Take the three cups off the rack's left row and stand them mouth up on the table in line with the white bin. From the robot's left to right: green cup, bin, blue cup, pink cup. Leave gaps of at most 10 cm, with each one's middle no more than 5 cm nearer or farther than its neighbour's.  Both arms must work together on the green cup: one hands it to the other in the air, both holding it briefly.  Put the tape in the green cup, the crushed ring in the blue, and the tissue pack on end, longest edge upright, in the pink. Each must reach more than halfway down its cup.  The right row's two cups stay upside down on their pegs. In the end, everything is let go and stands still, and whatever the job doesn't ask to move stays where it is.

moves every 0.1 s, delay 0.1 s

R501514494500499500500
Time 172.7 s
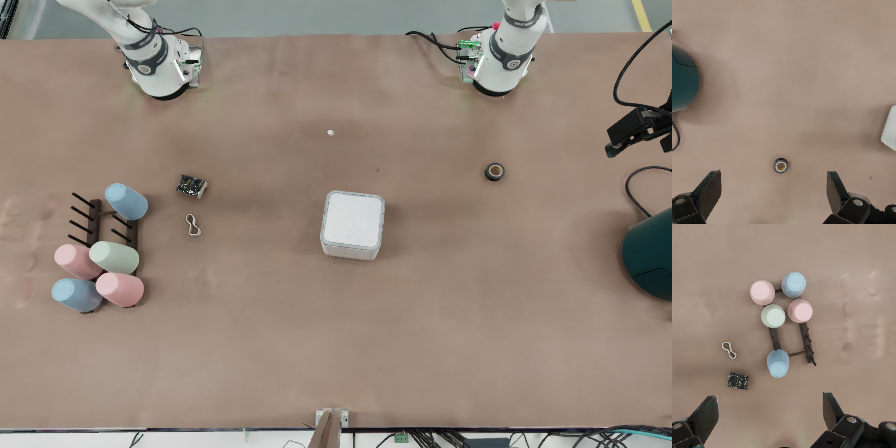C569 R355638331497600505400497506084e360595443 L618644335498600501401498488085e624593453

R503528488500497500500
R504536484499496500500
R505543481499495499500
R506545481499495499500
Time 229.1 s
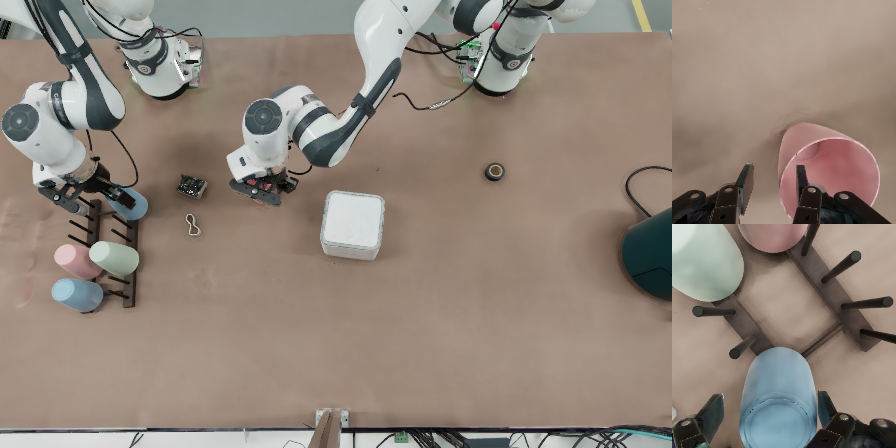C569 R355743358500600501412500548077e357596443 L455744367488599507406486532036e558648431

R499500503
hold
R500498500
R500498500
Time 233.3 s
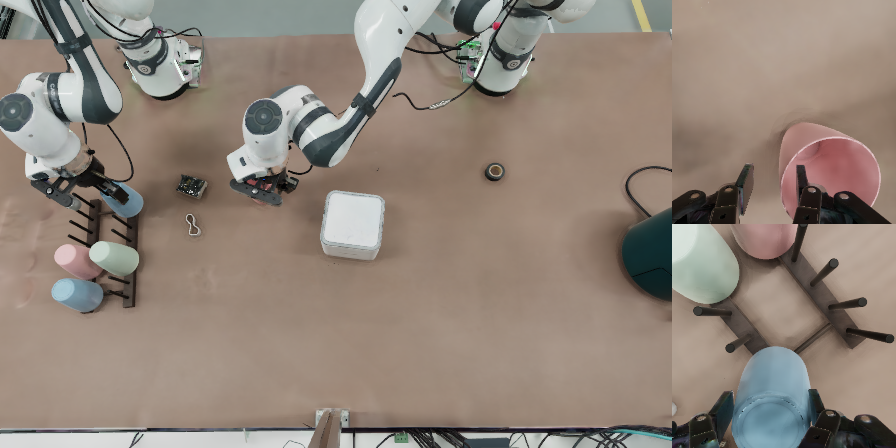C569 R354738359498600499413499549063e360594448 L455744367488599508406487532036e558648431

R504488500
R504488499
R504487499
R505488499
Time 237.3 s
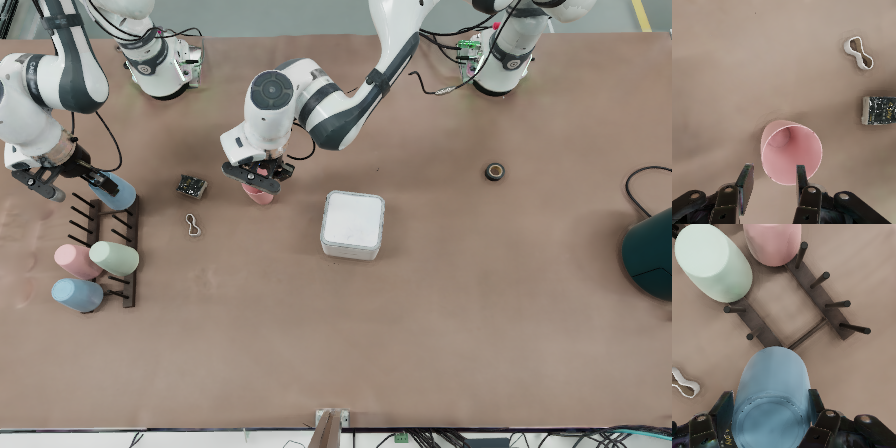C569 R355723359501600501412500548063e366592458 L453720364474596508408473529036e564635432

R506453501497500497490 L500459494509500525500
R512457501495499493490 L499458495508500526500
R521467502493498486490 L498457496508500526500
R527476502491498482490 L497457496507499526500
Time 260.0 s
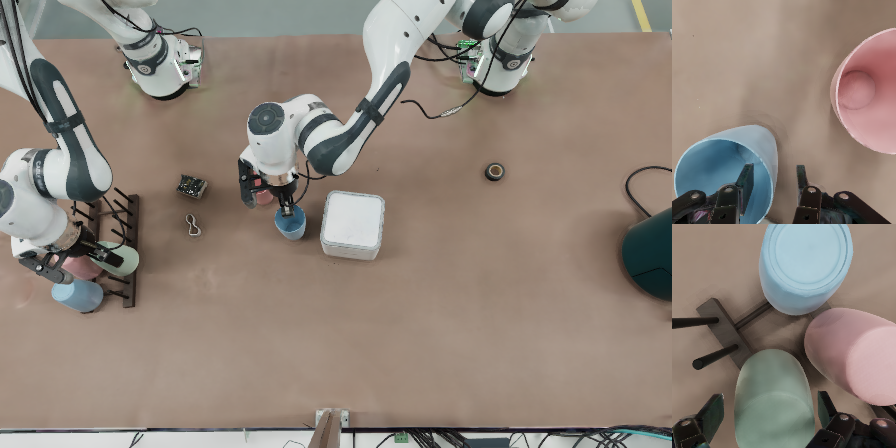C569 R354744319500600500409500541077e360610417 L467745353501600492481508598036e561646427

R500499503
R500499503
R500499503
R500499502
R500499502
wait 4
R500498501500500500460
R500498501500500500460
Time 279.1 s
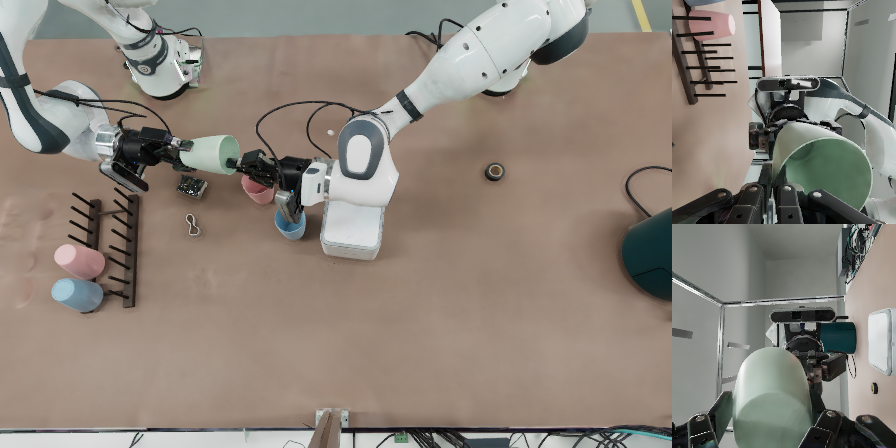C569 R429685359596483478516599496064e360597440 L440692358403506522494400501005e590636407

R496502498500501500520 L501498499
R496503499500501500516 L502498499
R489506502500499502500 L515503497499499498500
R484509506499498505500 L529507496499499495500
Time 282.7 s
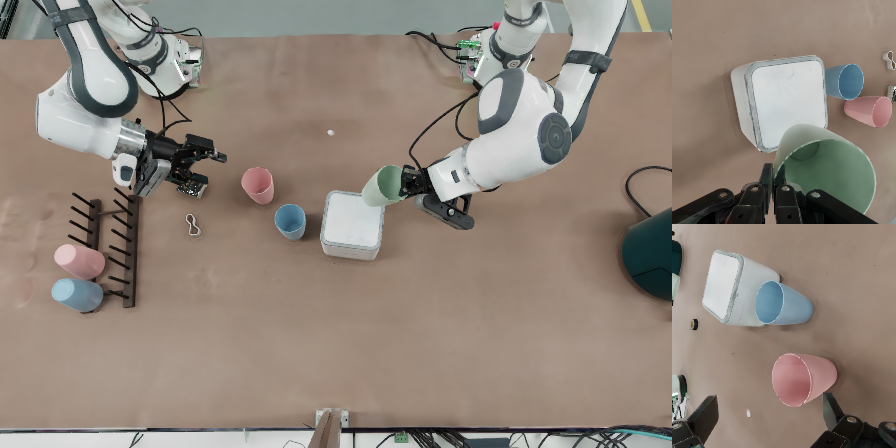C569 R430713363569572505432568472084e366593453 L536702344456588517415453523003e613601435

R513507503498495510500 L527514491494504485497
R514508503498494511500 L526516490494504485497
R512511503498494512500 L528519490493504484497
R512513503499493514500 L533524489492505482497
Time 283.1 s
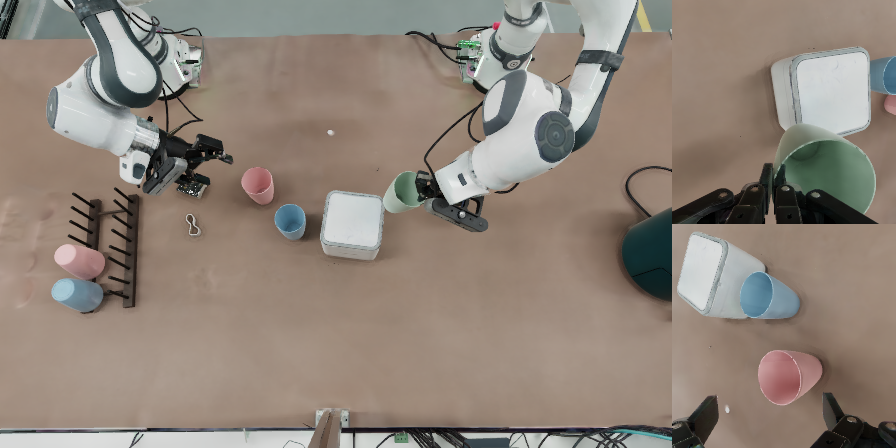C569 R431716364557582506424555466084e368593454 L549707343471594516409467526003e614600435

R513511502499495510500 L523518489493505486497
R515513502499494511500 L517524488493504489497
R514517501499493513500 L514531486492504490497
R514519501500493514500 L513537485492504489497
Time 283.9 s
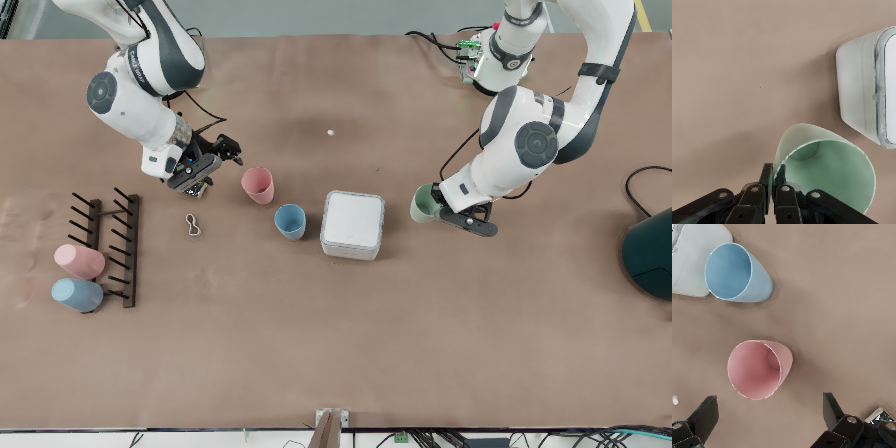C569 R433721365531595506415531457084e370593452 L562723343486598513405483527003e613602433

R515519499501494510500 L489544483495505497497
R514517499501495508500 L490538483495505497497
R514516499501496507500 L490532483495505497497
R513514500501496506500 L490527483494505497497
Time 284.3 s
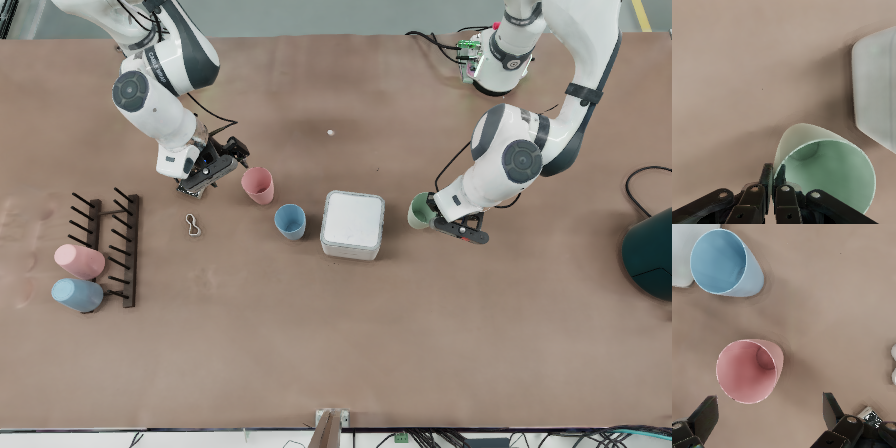C569 R434724365520598505414520453084e372594450 L562734343486598514405483527003e612605428

R513513500502496505500 L490523483494505497497
R513512501502497504500 L489520484494505497497
R512512501502497503500 L489518485495505498497
R511512502502497503500 L489518485495505498497
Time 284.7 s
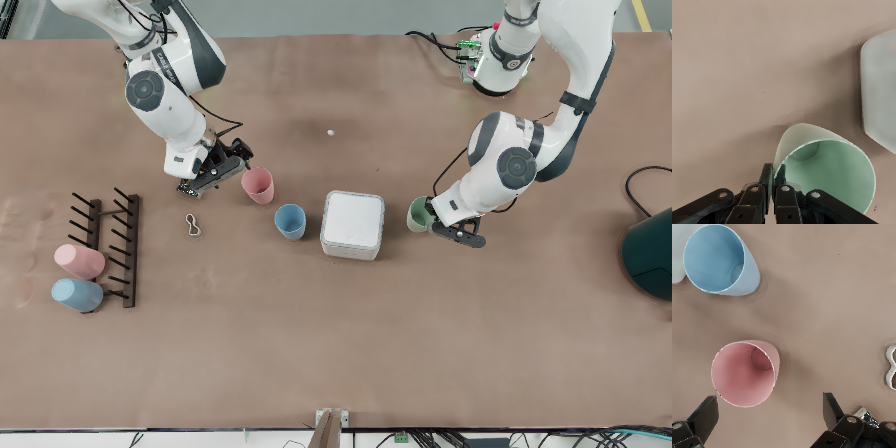C569 R435725365515599505414516451084e373595448 L562739343487598513405484527003e612607425

R511512502502497503500 L490518485495505498497
R511512502503497503500 L490517485495505498497
R511511502503497502500 L490516485494505498497
R511511502503498502500 L489514485494505498497
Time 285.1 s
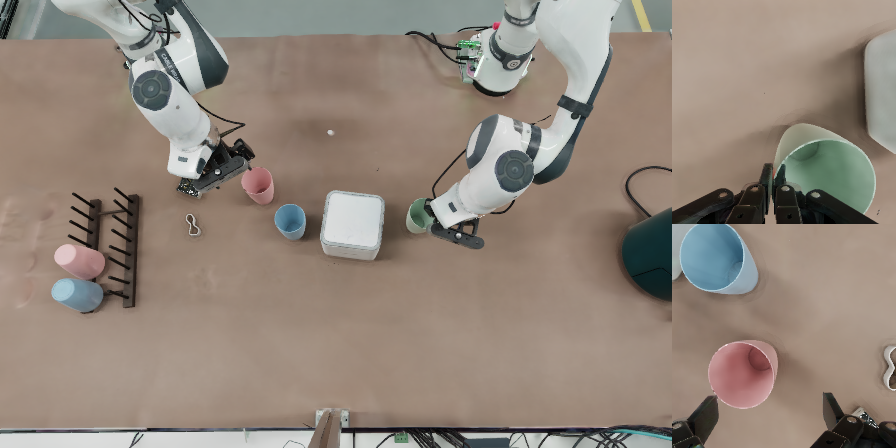C569 R435726365513599504414513450084e373595447 L562741343487598513405483527003e611607424

R510510502503498502500 L489512486495506498497
R510509502503498501500 L489511486495506497497
R510509502503498501500 L489510486495506497497
R508508502503498501500 L489510486495506498497
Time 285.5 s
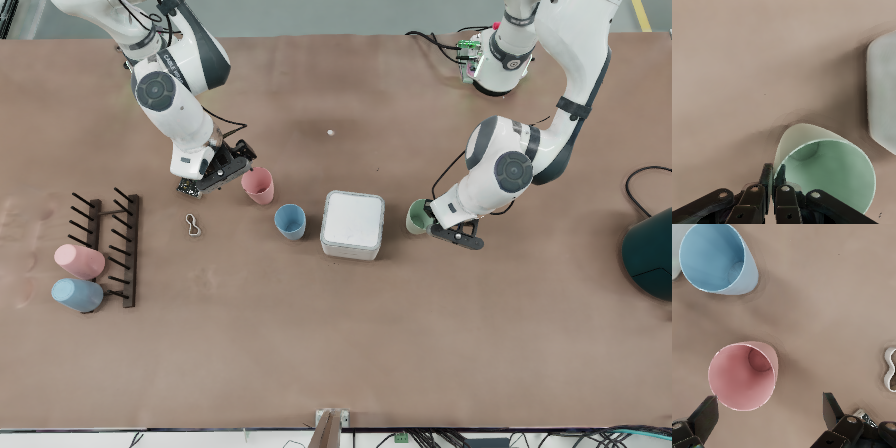C569 R436727365512599504414512450084e374596446 L562742343487598513405484527003e611608424

R505506502503499501500 L490510486495505498497
R502503501 L490509487496504498497
L492507489497503499497
R499498500 L495503491
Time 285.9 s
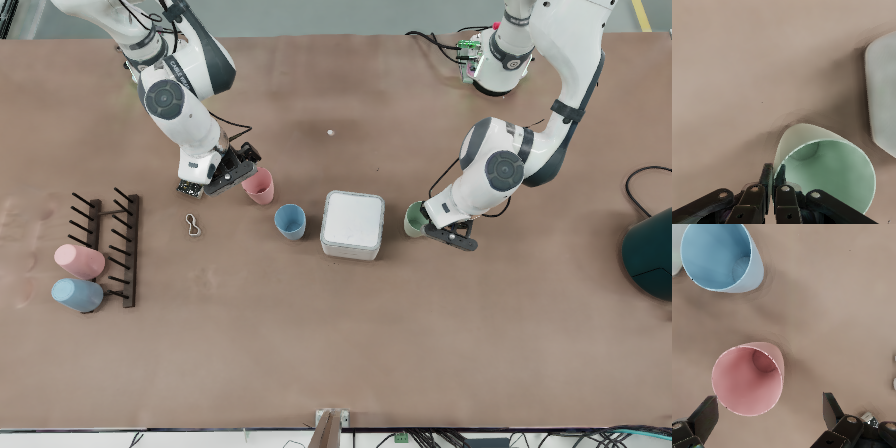C569 R438729365511599507415513449084e375597443 L560744341489599510406486531003e610609423

R498498501 L499500494
R498498501 L501500498
R498498501
R498498501 L502500502
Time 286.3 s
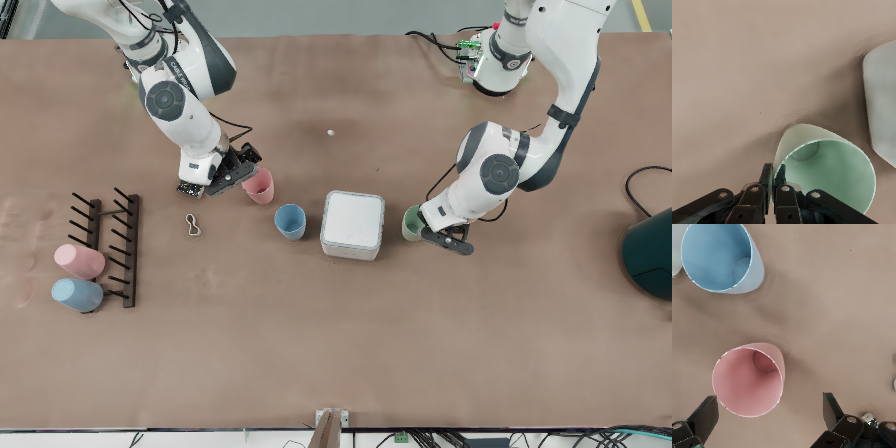C569 R438729365511599507415513449084e375597443 L559744339489599509406487532003e609610421

R498498501 L502500502
R498498501 L502500502
R498498501 L502500502
R498498501 L502500502
R498498501 L501500502
R498498501 L501500502
R498498501 L501500502
R498498501 L501500502
R498498501 L501500502
R498499501 L501500502
R498500501 L501500502
R498501501 L501500502
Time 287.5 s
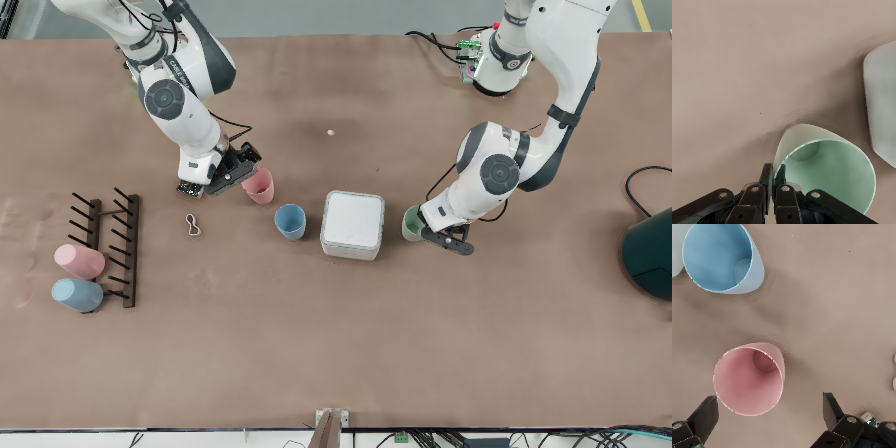C569 R438728365511599507415513449084e375597443 L559744339489599509406487532003e609610421

R498501502 L501500502
R498501501 L501500502
L501500502
L501500502
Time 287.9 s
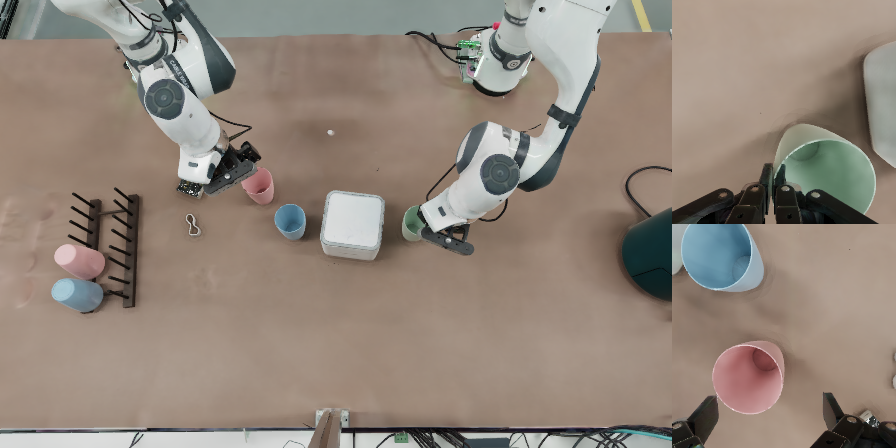C569 R438729366511599508415513449084e375597444 L559744339489599509406487532003e609610421

L501500502
L501500502
L501500502
L501500502
R501513499499499499460 L501500502500500500533
R501522499499499499460 L501500502500500500533
R502529499499499499460 L501500502500500500533
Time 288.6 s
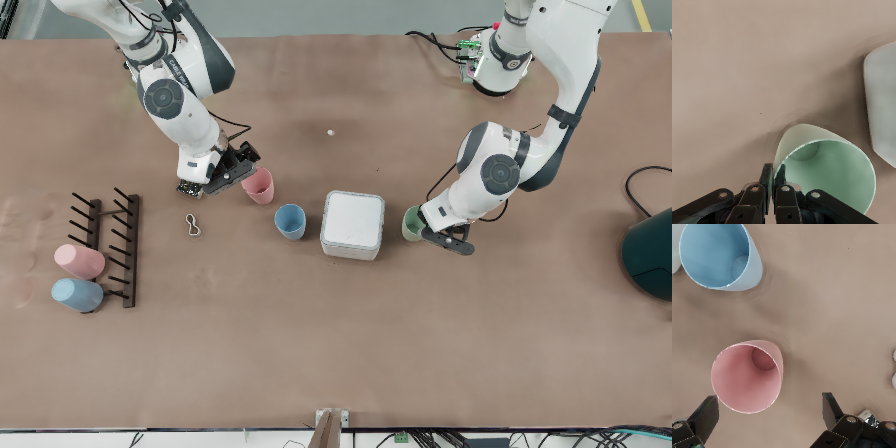C569 R437729366511599507415513449077e375597444 L560745339489599509406487532009e609610421

R503526498500499500470 L499498499500500500521
R506527496500499499485 L497495497499500500508
R508526495 L496494496
R509526494 L496494496
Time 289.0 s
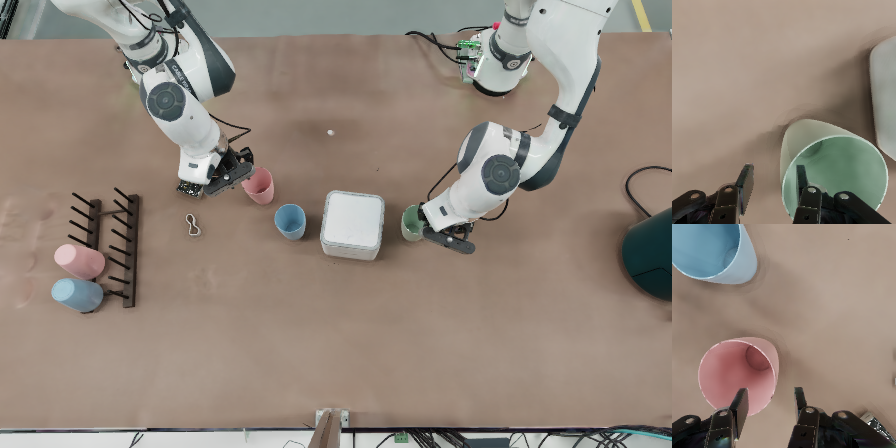C569 R436734367511599506415512449040e376597442 L560746340489599509406487531036e609610421

R508525495 L497495497
R508523495 L498497498
R508522495 L498499499
R508521495
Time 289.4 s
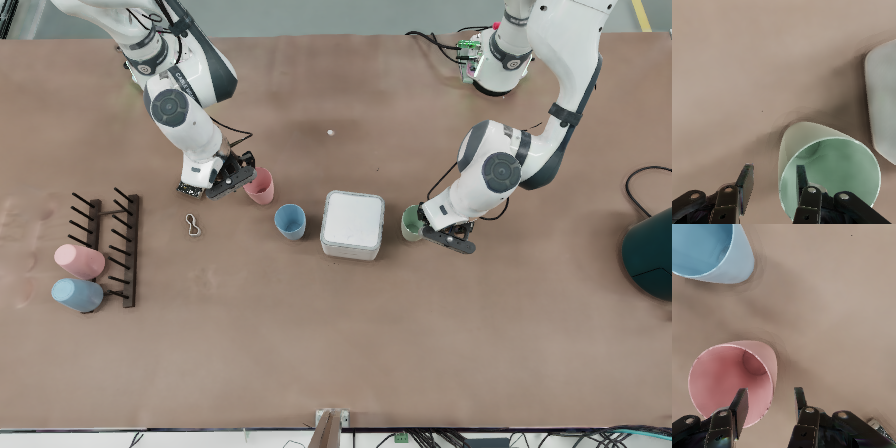C569 R436738367511599506415513449040e376598439 L560744339489599508406487532036e609610422

R508521496
R508518496
R508515496
R508513496
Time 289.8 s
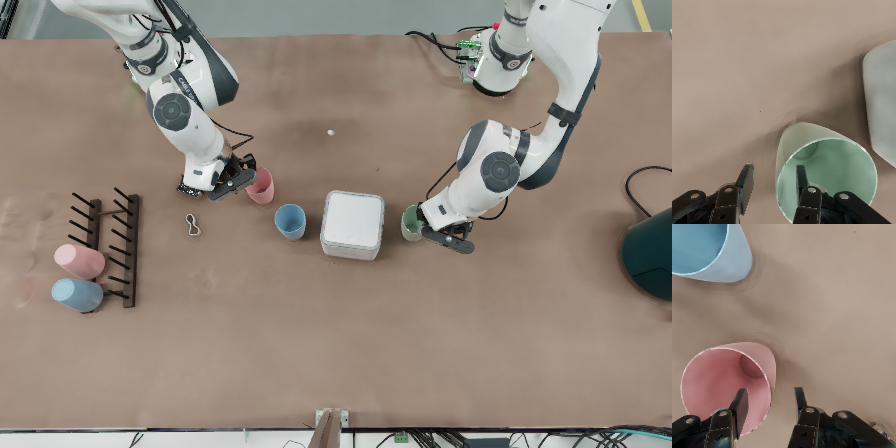C569 R436740367511599506415513449040e377599437 L559744339489599508406487532036e609610422

R508511496
R507510496
R507507496
R505504496
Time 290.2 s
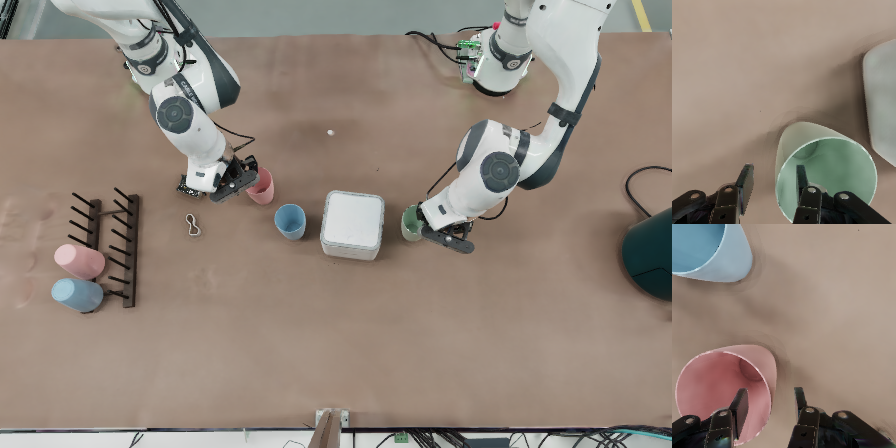C569 R437743367511599506415513449040e378600436 L559744340489599509406487532036e609610422

R503501496
R501499497
R500498499
R499498500
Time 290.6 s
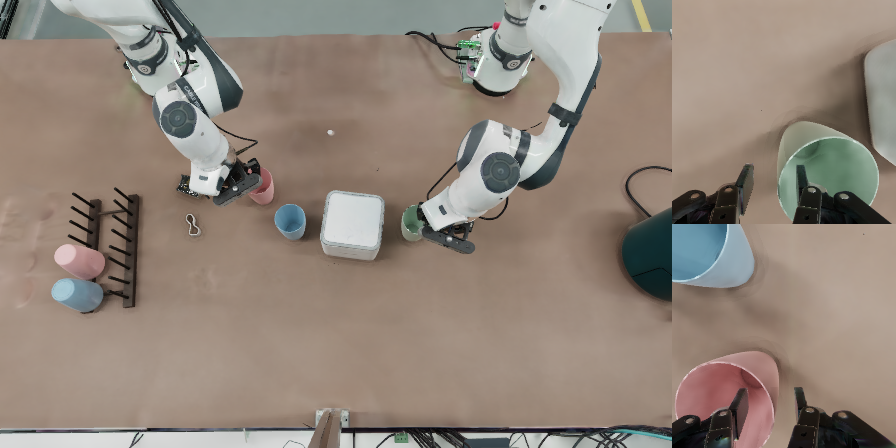C569 R438744365512599506415513449040e379601434 L560744339489599509406487532036e609610422

R499498502
R498499502
R498499502
R498499502
R498499502
R498499502
R498499502
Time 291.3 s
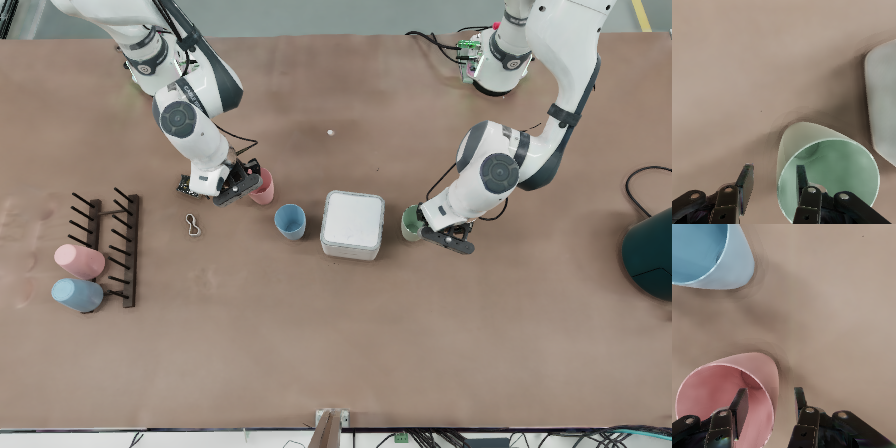C569 R438744365512599507415513449040e379601434 L559744339489599509406487532036e609610422

R498499502
R499499502
R499499502
R499498501
R499498501
R499498501
R499498501
R499498501
R499498501500500500460
R499498501500500500460
R499498501500500500460
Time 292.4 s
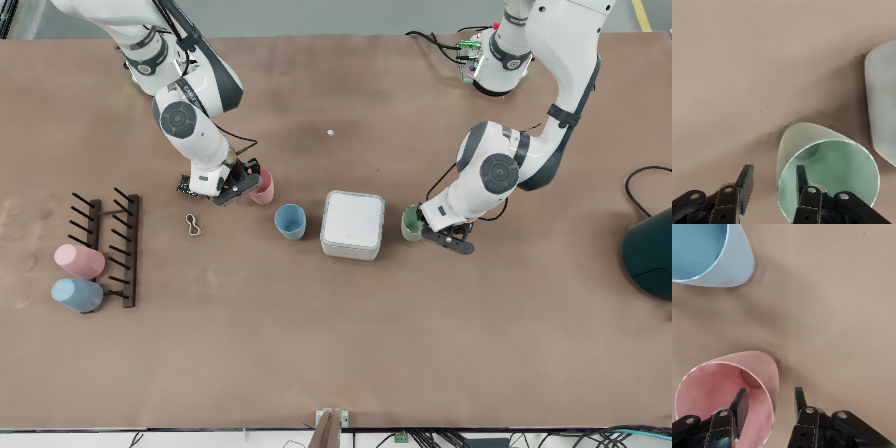C569 R438744365512599507415513449032e379601434 L559744339489599509406487532036e609610422

R499498500500500500474
R499499501500500500489
R499499501500500500495
R500500500500500500495
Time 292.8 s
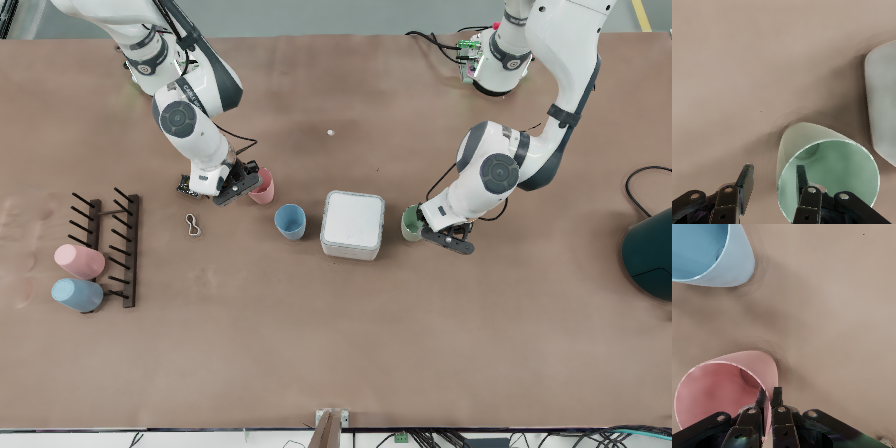C569 R438743365511599507415513448004e378601435 L559744339489599509406487532036e609609422

R500500500500500500495
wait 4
R497493493 L501485500
R495486485 L501470500
R493479478 L501455501
R496481480 L502460503
R494487470 L509464510500502500500
R492495462 L515471517500503500500
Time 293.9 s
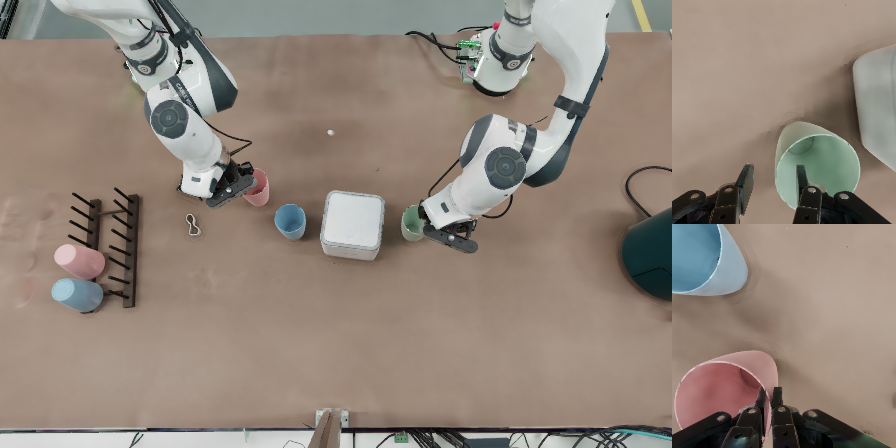C569 R436739362511599506415513448004e377600436 L559736338490599508406487532036e610607425

R491500458 L519477520500504500500
R491504456 L529489527500506499500
R494510457 L537498534499508499500
R496514457 L543505539499510499500
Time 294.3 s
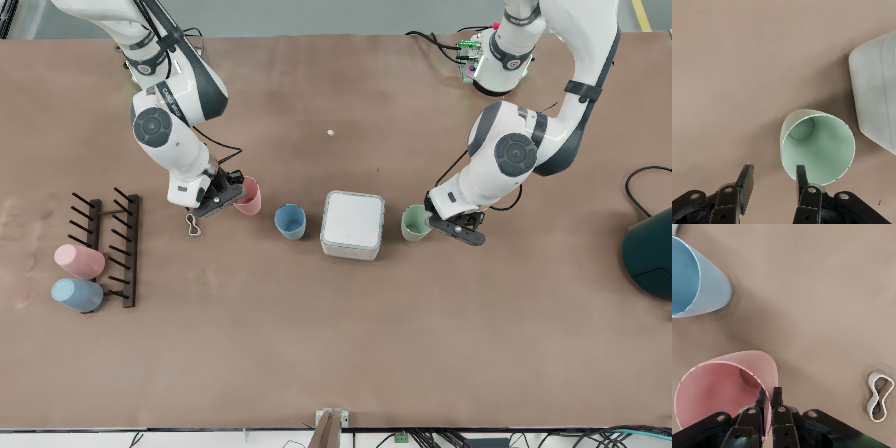C569 R431735353511599505415512448004e376600434 L563731341491599509407488536036e612604430

R499518462 L545508540497510499500
R501519467 L545508539496510500500
R502520471 L544508539496510500500
R503518477 L533503530496508500500
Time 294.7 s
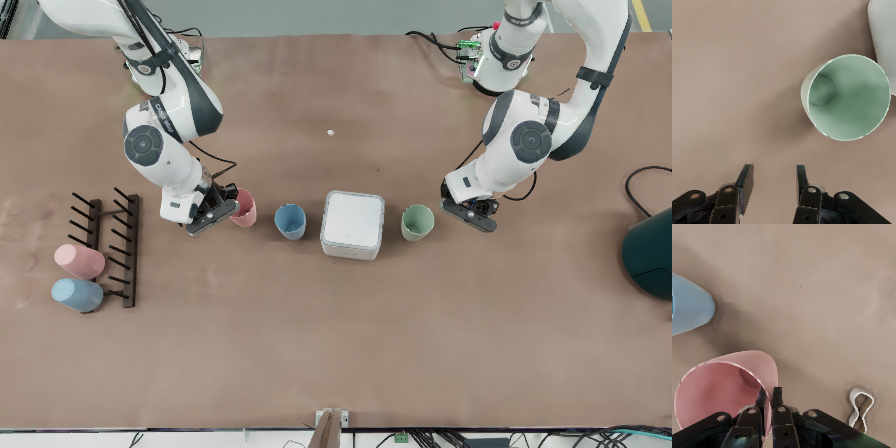C569 R429736345511599506415512449004e376603430 L574734350493599509411490545036e615600435

R503518480 L533504528496508500500
R503518482 L535505526496509500500
R502519482 L541508528496510499500
R503517484 L534505523496507500500
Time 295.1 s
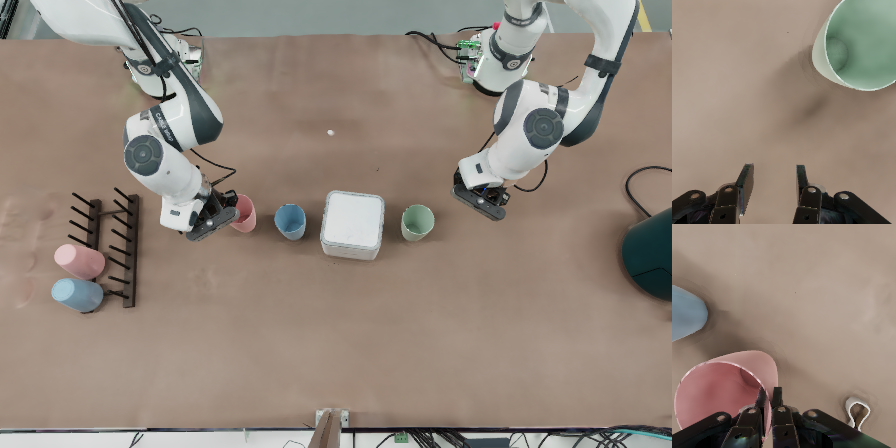C569 R428738342511599506415513448004e376605426 L585738358495600508416491553036e617598441

R503517485 L536506522496508499500
R503517485 L539507521496509499500
R503518486 L544509521496510499500
R504517486 L536506517496507499500
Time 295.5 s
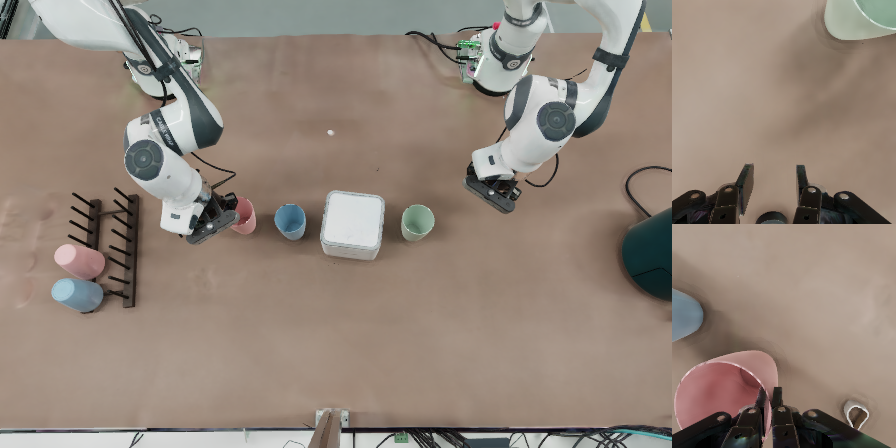C569 R428739341511599506415513448004e377606425 L593741362496600507419493559036e619597443

R504517486 L534505523496508499500
R504516486 L533504529496509499500
R504516486 L535504536495511499500
R504515486 L529501531496508499500
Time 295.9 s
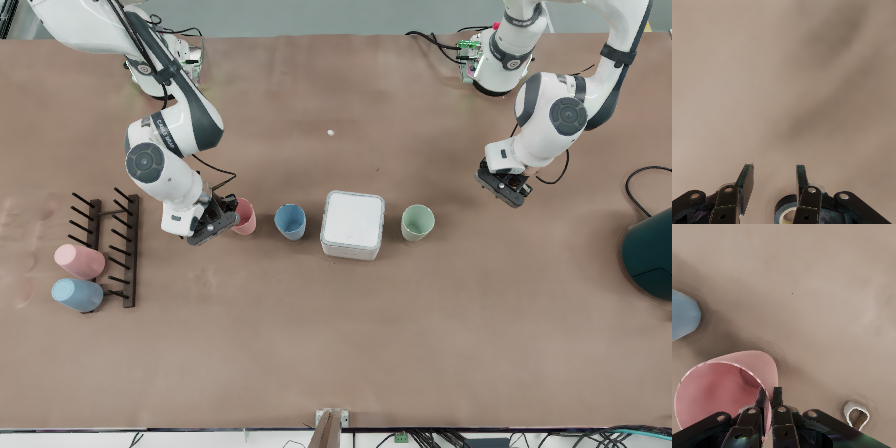C569 R428740341511599507415513448004e377606424 L602745367498600506424494565036e621596444

R504515486 L529502534496508499500
R504515486 L527503534495508499500
R504515486 L527504535495508499500
R504514486 L523503531496507499500
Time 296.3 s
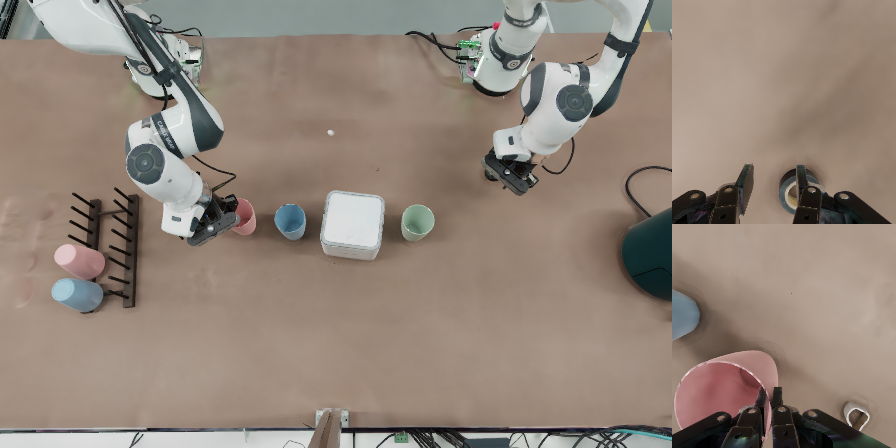C569 R428741341511599507415513448004e377607424 L609748375499600504429496571036e622595448

R505514486 L518506525496505499500
R505514488 L514508517497504499500
R504512492 L511510513497503500500
R504509496 L510510510497502500500
